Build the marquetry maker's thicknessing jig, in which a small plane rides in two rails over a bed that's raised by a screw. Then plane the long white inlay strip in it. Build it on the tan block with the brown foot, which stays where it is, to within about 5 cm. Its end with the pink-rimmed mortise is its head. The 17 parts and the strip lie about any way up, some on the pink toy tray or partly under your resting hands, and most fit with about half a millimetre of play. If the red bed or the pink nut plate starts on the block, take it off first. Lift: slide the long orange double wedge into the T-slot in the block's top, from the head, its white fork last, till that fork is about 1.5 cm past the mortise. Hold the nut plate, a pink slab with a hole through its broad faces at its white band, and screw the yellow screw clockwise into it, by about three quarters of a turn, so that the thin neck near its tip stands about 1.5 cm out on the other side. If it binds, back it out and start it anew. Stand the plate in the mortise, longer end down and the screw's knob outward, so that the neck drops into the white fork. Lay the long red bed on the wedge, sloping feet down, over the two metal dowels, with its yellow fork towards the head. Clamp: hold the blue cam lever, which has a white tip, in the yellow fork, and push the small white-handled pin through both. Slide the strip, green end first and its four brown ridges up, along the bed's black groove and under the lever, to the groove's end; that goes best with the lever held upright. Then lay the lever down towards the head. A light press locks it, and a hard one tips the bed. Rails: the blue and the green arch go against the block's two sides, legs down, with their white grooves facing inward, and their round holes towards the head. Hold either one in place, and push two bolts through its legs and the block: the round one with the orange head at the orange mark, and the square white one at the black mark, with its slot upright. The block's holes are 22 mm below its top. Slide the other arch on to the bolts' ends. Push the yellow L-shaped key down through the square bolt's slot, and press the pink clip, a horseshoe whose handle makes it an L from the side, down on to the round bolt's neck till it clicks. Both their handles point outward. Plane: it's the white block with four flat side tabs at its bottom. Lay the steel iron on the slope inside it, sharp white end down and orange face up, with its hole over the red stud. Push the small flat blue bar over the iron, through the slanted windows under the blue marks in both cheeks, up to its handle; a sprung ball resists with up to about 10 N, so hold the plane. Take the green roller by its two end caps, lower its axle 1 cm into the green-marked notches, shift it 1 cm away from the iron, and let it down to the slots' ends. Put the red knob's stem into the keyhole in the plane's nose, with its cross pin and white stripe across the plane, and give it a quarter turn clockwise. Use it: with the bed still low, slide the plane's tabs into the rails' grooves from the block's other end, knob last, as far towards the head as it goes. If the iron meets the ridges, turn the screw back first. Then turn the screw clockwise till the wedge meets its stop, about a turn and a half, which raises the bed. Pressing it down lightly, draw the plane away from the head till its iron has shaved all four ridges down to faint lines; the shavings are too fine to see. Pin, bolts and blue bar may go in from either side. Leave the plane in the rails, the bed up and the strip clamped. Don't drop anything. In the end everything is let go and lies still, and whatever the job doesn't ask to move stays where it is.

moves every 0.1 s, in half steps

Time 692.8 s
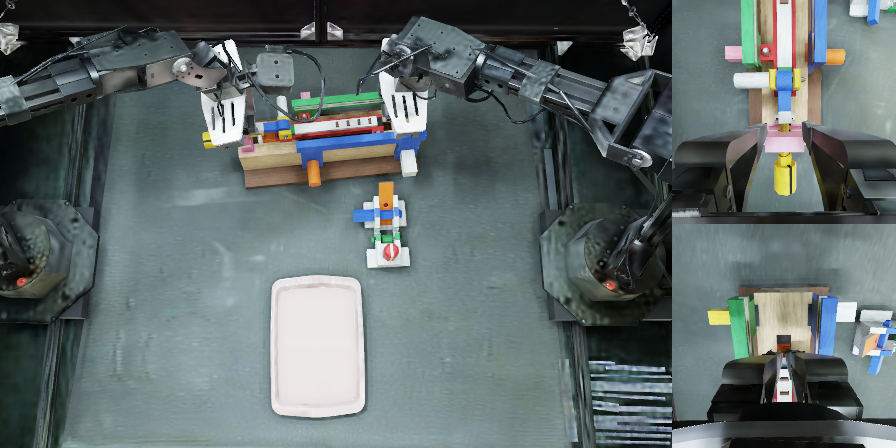C575 R520719355500600500489500599001 L467711349533594505488499599029

R500496500
R500496500
R499496502
R499496502
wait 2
R500496500
hold
R496498500 L504512500498498499500
R493502500 L509522501
R491506499 L511530502
R491508499 L512534500
R492508498 L508530498
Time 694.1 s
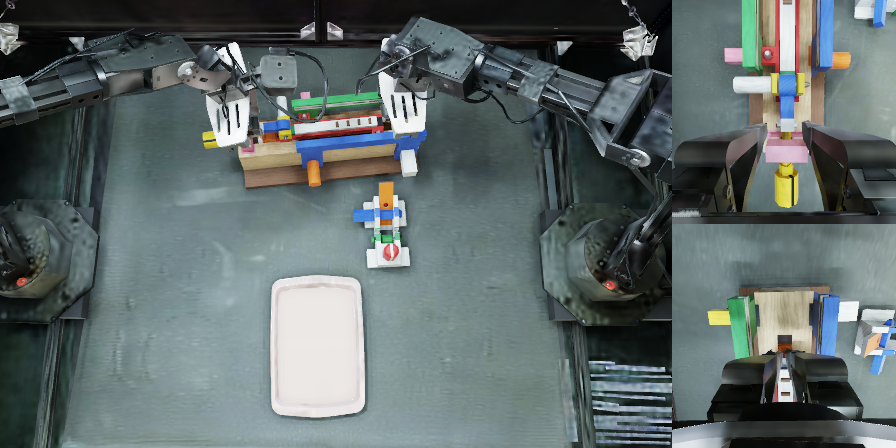C575 R520720355500600500490500600001 L469714349534594506487499599029

R492508498 L507526497
R492508498 L507526497
R492510498 L507526497
R493508496 L507522497
R495510497 L503518495
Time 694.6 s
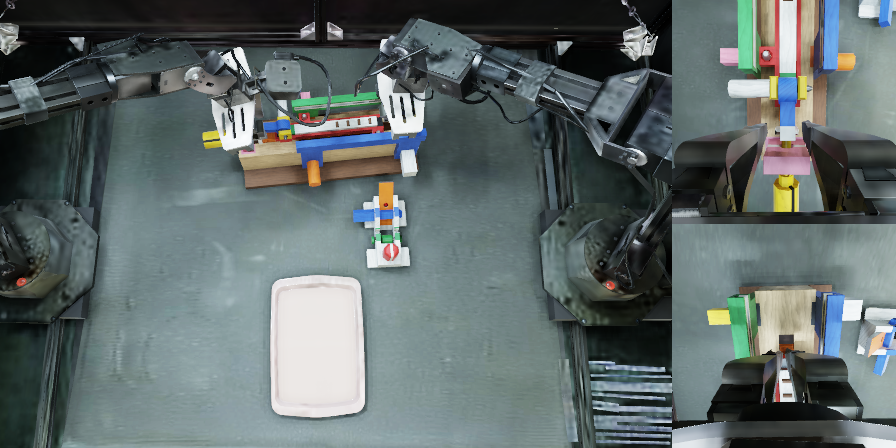C575 R520721355500600500490500600001 L470718350534594506487499599029

R496512495 L503514495
R496510495 L502512497
R497510493 L500510496
R497508493 L502508497
R499508494 L500510496
R499506494 L502508497
R499506494 L500510496
R499506494 L499510497
R499506494 L502508497
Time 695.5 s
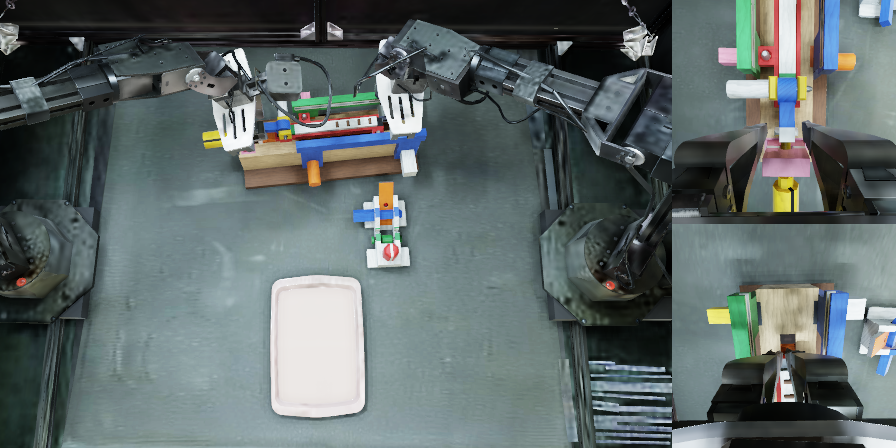C575 R519721356499600500490499600001 L470718349534594506487499599029

R497504493 L502508497
R497504493 L502508497
R499502497 L501508498
L502508497
L501506498
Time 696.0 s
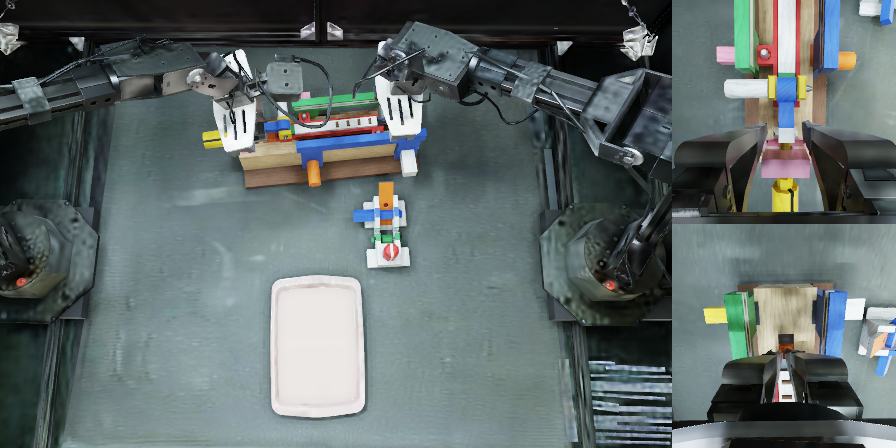C575 R519722355500600500490500599001 L470719349534594505487499599029

hold
hold
hold
L500502500500500500471
L500500500500500500471
